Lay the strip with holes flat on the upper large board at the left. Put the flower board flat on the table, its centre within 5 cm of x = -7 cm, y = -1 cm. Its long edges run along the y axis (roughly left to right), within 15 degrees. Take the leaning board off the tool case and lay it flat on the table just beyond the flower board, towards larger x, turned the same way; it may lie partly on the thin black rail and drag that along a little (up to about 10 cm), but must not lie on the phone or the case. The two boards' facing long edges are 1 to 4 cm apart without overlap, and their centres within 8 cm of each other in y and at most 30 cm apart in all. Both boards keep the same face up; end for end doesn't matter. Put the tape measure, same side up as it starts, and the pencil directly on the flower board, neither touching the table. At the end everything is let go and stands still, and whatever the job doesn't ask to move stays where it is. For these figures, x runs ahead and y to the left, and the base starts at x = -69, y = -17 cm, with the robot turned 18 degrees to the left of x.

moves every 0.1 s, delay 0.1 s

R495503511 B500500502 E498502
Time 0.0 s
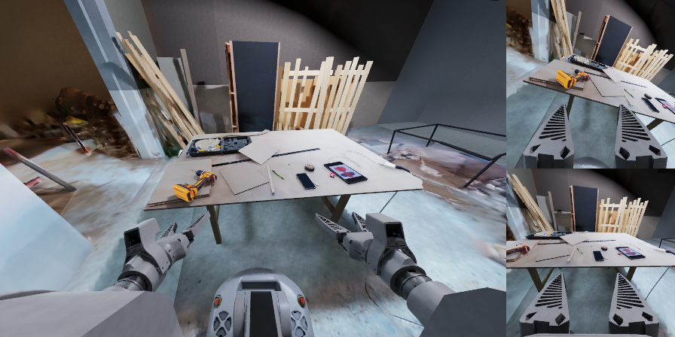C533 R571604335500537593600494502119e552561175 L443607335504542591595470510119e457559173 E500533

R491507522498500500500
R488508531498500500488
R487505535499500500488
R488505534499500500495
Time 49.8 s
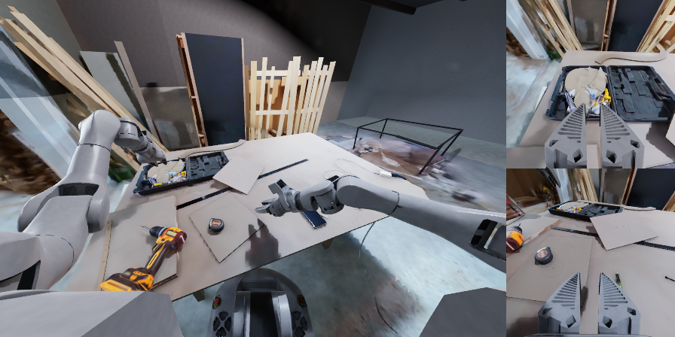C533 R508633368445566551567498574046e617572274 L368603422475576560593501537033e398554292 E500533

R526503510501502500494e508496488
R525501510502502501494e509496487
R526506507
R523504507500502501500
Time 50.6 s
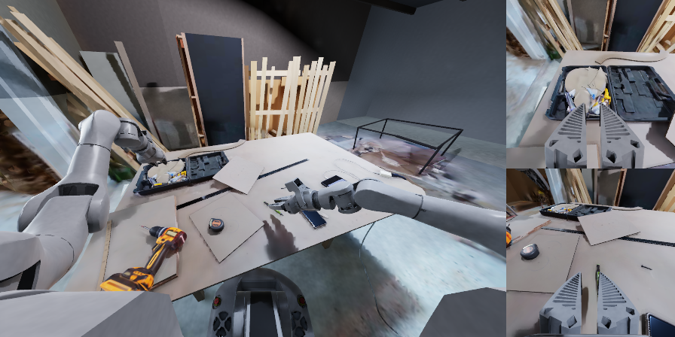C533 R523635373446564554570499571040e623567267 L368603422475576560593501537033e398554292 E500533

R509500505e501502493
R508500504e500504494
R506505499500500500500
R507504500
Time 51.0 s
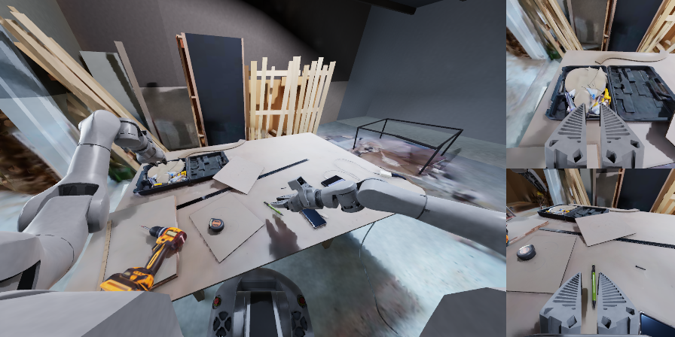C533 R526634375446563556571498570040e624567265 L368603422475576560593501537033e398554292 E500533

R507501503500501501500
R506500503
R503500501
hold
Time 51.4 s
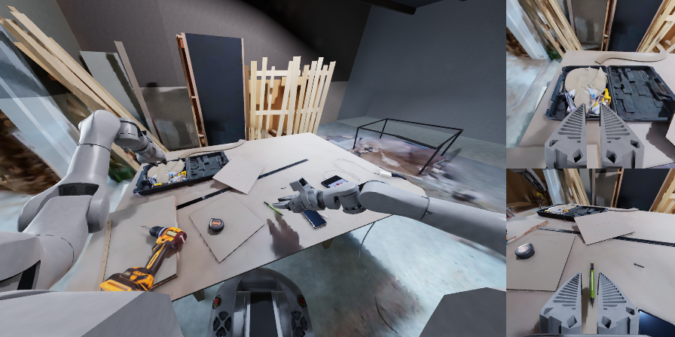C533 R528635375446563556571498570040e624567264 L368603422475576560593501537033e398554292 E500533

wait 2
R498509504
R496519507
R494523508501500500500
R494518508
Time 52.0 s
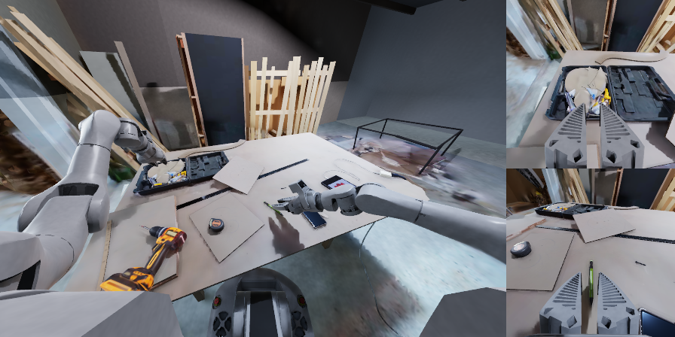C533 R528640377447563556572499570040e622569265 L368603422475576560593501537033e398554292 E500533

R494514506
R495511504
R496508503
R497506504
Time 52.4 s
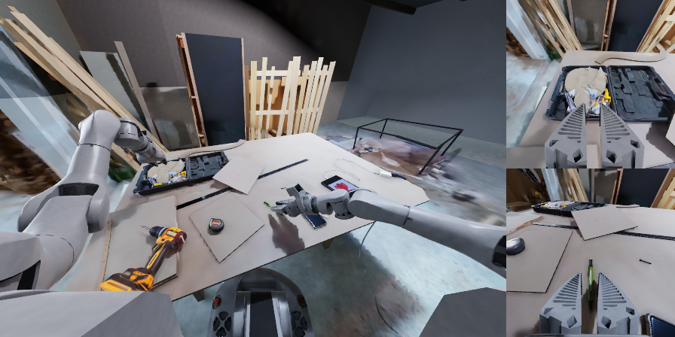C533 R526645379447563557572499570040e619573265 L368603422475576560593501537033e398554292 E500533

R498506504
R498504503
R498503503
R498504503
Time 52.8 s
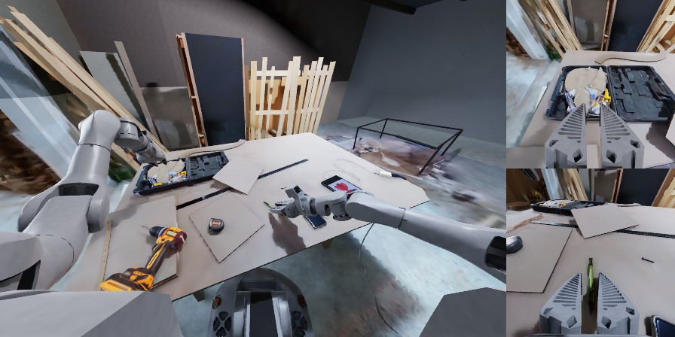C533 R526648380446563556572499570040e618575266 L368603422475576560593501537033e398554292 E500533

R499504503
R499503503
R499501502501500499495e496505499
R500500500500500500495
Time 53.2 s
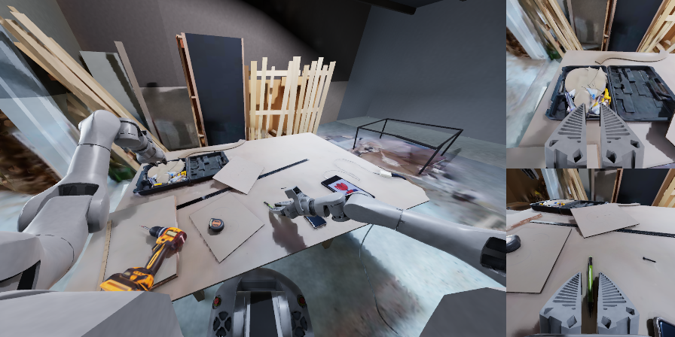C533 R525649380447562557572498569039e617576266 L368603422475576560593501537033e398554292 E500533

R500500500500500500490
R502499501500500500490
R502499501500500500490
R501500500500500500490
